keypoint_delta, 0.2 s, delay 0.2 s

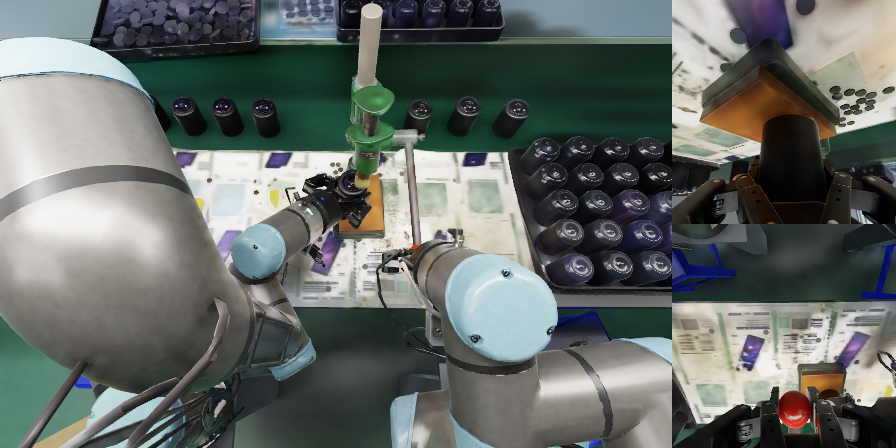R 130 553 170, 0 91 42, -100 0 1, 32. L 34 663 353, 52 55 66, -79 0 62, 64. Camera 750, -1 93 38, 100 1 0

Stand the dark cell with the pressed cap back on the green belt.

R500473495520500501477500501 L467497509531500476468500525
